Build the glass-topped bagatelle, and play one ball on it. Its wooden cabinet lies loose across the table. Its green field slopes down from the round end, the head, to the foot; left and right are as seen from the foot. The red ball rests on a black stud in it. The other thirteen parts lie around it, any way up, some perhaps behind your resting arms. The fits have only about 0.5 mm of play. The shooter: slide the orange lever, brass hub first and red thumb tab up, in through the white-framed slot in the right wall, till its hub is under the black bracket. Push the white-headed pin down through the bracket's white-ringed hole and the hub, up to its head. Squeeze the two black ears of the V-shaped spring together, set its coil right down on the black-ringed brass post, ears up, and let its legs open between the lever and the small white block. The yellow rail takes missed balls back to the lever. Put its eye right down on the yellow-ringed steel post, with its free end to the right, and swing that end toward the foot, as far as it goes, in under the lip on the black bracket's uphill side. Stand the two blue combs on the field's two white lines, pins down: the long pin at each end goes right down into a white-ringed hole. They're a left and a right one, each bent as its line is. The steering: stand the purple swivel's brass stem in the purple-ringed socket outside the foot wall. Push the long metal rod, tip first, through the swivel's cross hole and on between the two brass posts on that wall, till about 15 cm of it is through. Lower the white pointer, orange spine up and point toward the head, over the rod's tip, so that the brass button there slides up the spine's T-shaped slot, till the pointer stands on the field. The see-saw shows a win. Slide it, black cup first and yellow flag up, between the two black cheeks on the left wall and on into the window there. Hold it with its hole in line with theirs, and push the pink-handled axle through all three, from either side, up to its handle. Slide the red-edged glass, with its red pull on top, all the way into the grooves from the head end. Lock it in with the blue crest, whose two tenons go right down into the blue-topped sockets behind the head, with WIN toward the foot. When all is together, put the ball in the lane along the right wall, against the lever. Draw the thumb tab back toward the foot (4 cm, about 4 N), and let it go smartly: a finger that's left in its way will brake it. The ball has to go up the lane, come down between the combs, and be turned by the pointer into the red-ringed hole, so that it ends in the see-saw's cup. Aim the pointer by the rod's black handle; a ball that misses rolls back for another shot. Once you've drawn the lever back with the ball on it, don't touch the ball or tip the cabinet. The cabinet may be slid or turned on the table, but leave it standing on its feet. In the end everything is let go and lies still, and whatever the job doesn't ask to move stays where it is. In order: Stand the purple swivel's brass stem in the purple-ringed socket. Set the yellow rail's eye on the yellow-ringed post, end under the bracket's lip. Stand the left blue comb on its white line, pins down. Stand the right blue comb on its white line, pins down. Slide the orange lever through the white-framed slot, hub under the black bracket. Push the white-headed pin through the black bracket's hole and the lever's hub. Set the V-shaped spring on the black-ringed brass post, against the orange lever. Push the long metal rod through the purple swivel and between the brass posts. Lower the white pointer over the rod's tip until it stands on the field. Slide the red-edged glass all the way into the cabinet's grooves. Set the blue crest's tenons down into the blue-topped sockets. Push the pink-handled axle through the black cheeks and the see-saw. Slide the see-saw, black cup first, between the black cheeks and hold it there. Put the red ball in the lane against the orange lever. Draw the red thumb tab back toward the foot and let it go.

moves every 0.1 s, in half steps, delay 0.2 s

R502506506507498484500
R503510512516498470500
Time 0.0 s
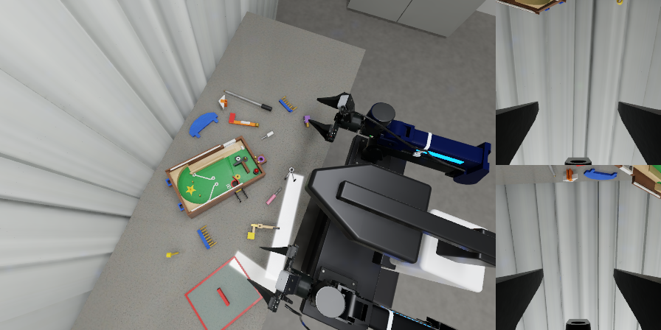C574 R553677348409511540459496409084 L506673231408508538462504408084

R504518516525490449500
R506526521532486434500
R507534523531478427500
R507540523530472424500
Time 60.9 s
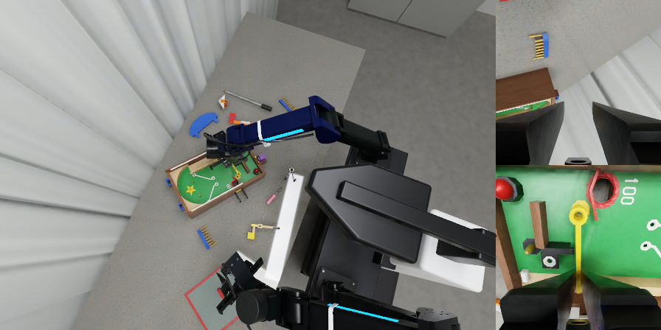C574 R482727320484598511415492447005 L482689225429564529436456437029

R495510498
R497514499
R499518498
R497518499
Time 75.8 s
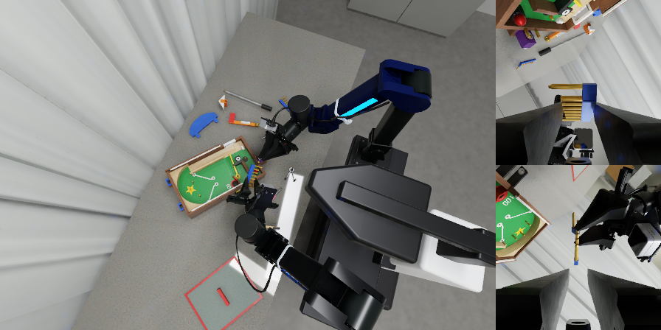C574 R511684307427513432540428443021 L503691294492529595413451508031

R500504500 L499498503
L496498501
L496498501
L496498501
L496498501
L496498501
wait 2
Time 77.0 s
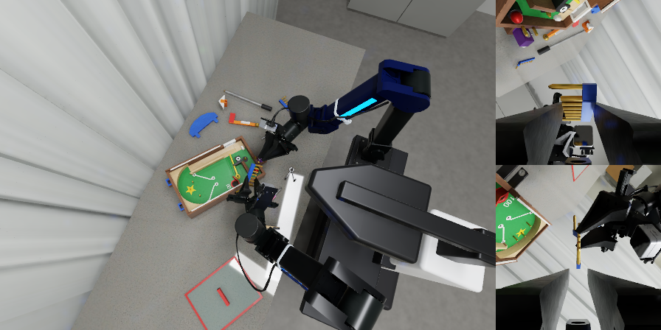C574 R511684307427513433539427444021 L503690294492528596414450508031

R483500485
R483498490
R482500488
R483502483
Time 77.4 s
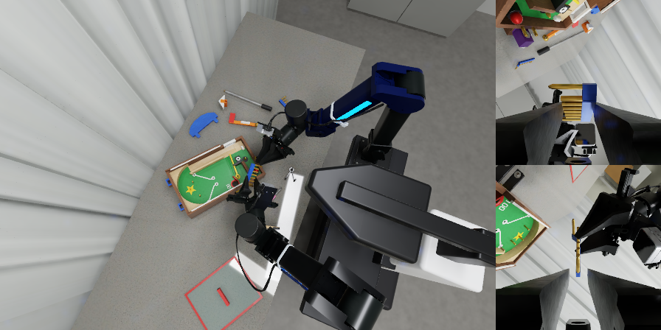C574 R509685304428513432539426444021 L503690294492528596414450507031

R487500490
R491498493
R489498494
R487500490
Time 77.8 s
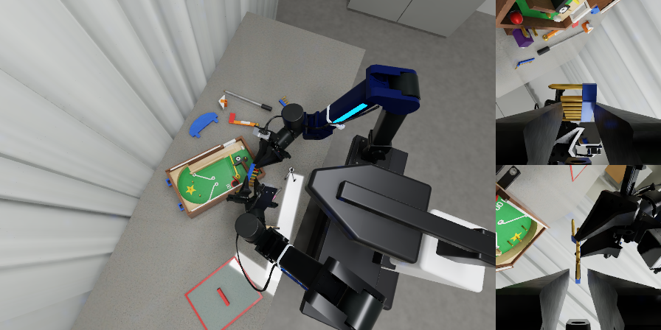C574 R506686302428513432539426444021 L503690294492528596414450507031

R491500493
R491498495
R490498496
R494500496
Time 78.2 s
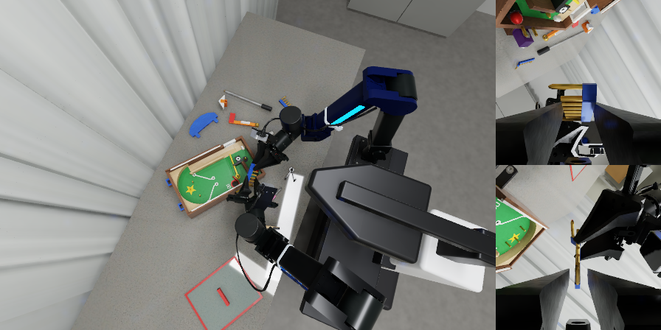C574 R505686300428513432539426444021 L503690294492528596414450507031

hold
hold
hold
R498498501498500501479
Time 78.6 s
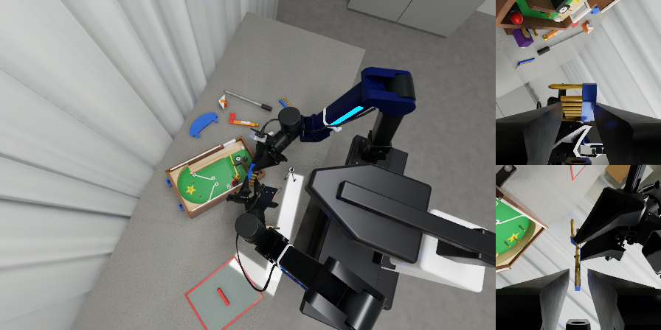C574 R504686299428513432539426444021 L503690294492528596414450507031

R498500501498500501479
R500498500500500500492
R500498500500500500495
R500498500500500500495
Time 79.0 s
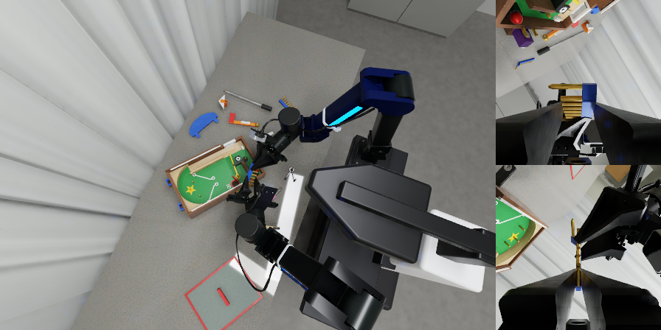C574 R504686299427513432539426445006 L503690294492528596414450507032

R500498500500500500495
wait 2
L500500500500500500514
L500500500500500500512
L500500500500500500509
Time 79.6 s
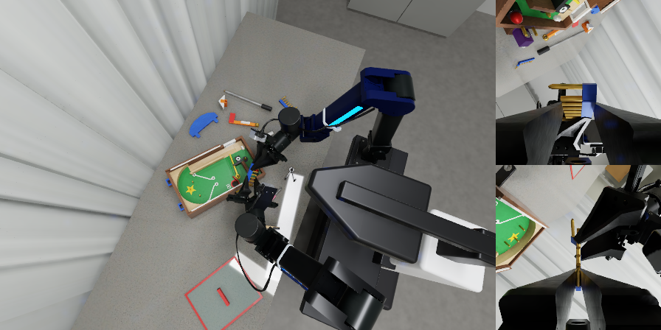C574 R504686299427513433538426445006 L503690294492528596414450507032

hold
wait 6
L501496487
L503492475
L507490458499500498500
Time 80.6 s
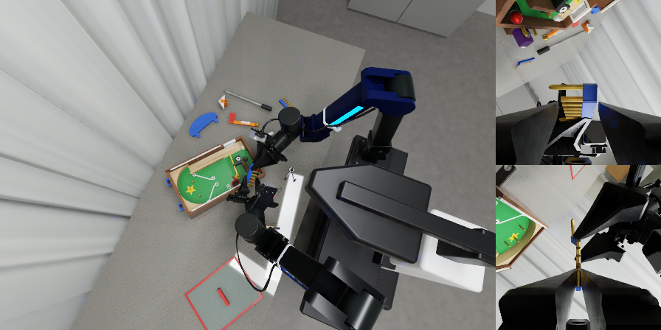C574 R504686299427513433538426445006 L503690294492528596414450507042

L510490449498500494500
L510490460495496476500
L509492473493490460500
R504500499511498513495 L506496489489484440500
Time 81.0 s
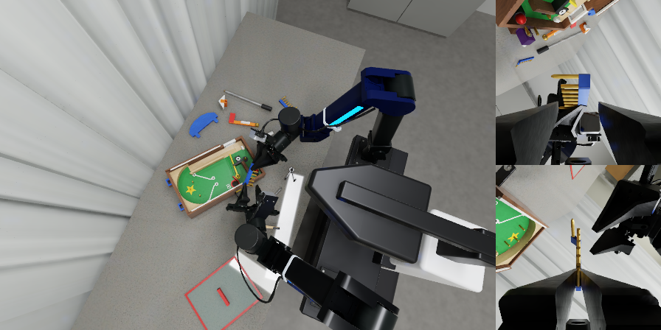C574 R504686299427513433538426445006 L503687287490528595413452505042

R506500498520494524495 L504496499488478427500
R509500494536492542495 L501498504483472420500
R512500491547490552495 L501500504483468419500
R513500490553488558495 L501500502482466421495
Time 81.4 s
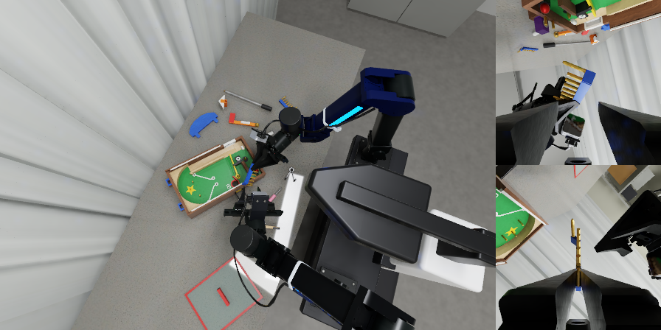C574 R504686299427512432546435440006 L503685285492537593401486497042

R515498490557488561495 L503500501480466422495
R516500491553490558495 L503496503480464424494
R514500492549490554495 L503498503479462425500
R509500494532492537495 L503500501475458426495
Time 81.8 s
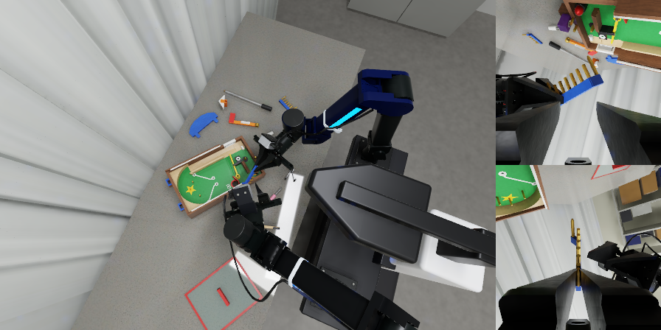C574 R506686298429508431566476429006 L502684286494550586409532475037

R507502495520496522495 L503500501474456429500
R506504498508498510495 L503500501474454431495
R504504499 L500500500473454431500
R504506499 L500498500470452435494
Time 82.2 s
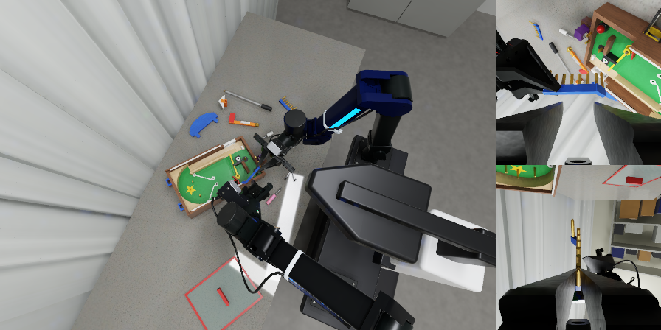C574 R507685297430506429571505430006 L502683287499564577441562448031

R504504499 L502498499468450435500
R504504499 L504498500467448438495
R504504499 L504498499466448441500
R504504499 L504498499463446444500
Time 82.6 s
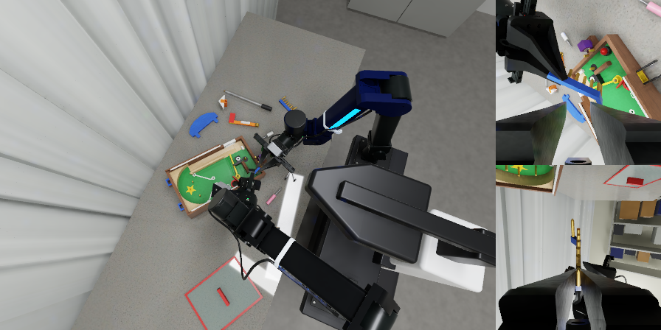C574 R507685297430506429571506430006 L501681289506575565487566426024

R504504500 L503498497459444445500
R504504499 L505498496456442449500
L504498494455442451500
L507504495457446457500
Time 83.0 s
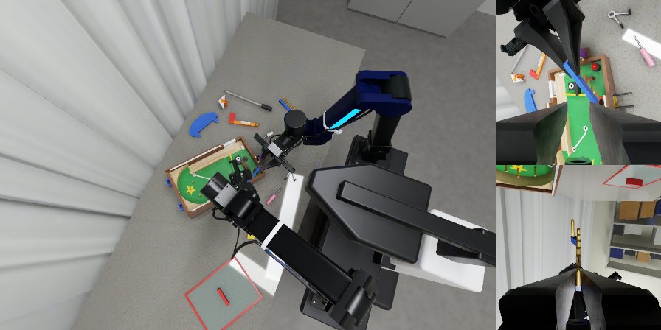C574 R507686297430506429571506430006 L501679290514585551534544417022

L509508494459450462500
L511522496469466476500
L513532499479480485500
L508528499488492492500
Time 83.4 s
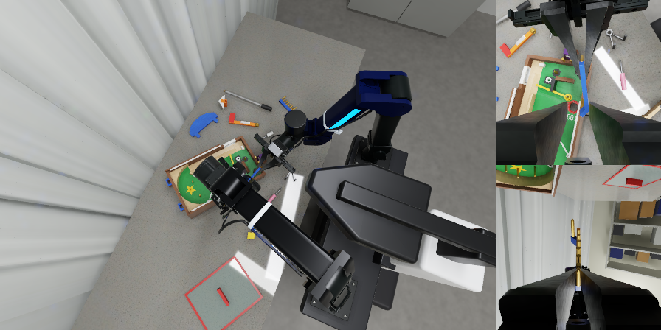C574 R508686296430506429571506430006 L502679292522590537567513427022

L506518498492496497500
L502510495
L502508495
L501506493
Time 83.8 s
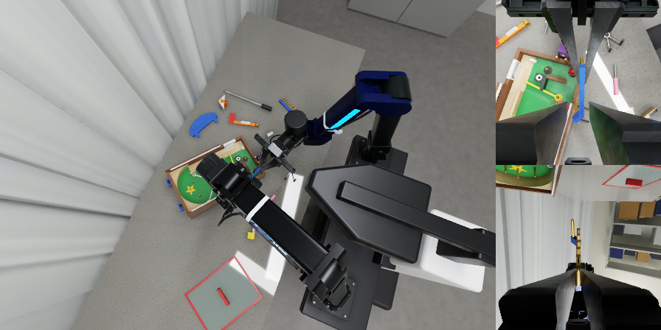C574 R508686296430506429571506430006 L503682293525591534572506431022

L501506493
L501506493
L501506493
L502506495
L503504497
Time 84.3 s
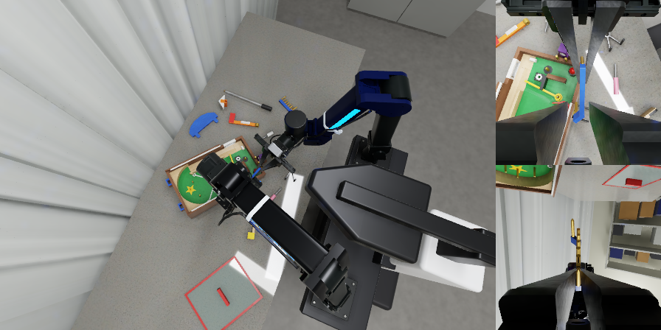C574 R508686296430506429571506430006 L503682293524591533572506431022

L503502497
L503502497
L501502497
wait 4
L503510501
L502518506501500502500
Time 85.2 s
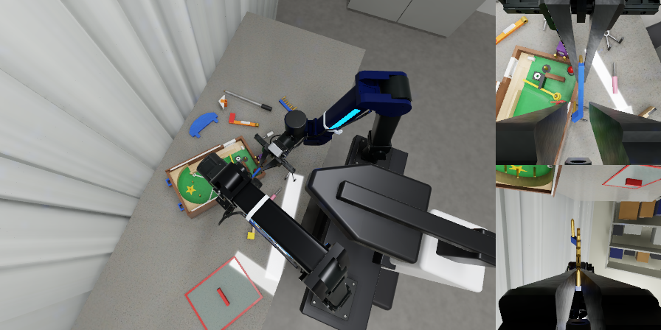C574 R508686296430506429571506430006 L503683292524592532572505431022

L501524508
L499520509503498503500
L499512507
L500508506
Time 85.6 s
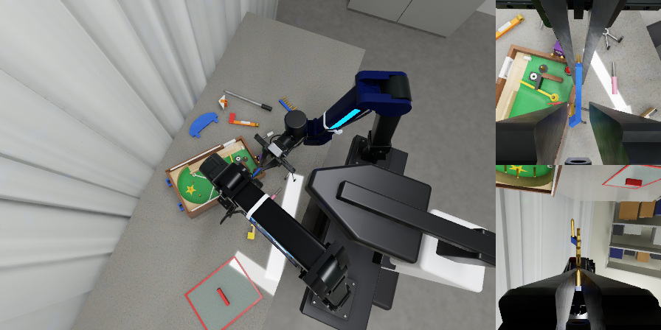C574 R508686296430506429571506430006 L504687293525592531572504431022

L501506508
L503508507
L502506506
L502506506
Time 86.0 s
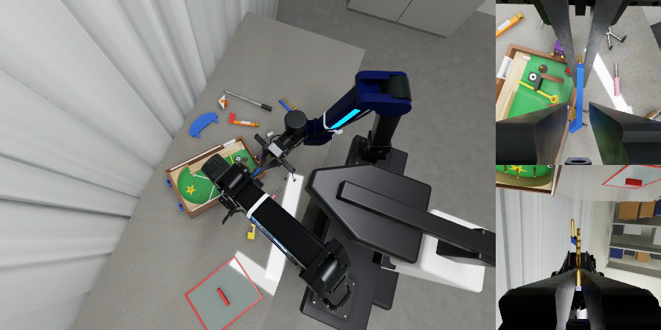C574 R508686296430506429571506430006 L504689294524592532572505431022

L500506506
L500504504
hold
hold
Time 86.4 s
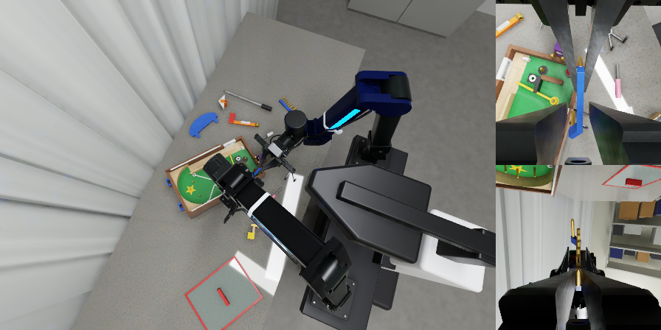C574 R508686296430506429571506430006 L505691294524592532572505431022

hold
hold
hold
hold
L500498500500500500478
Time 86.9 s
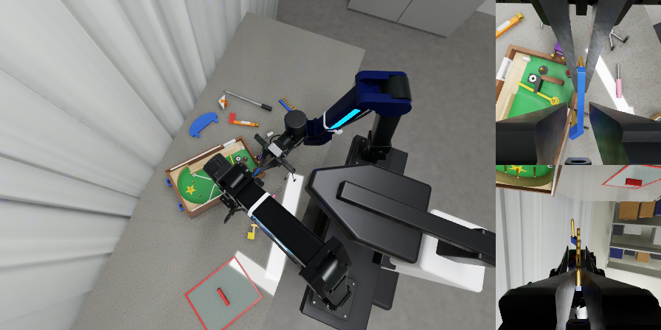C574 R508686296430506429571506430006 L505691294524592533572506431022

L500498500500500500478
L500498500500500500492
hold
hold
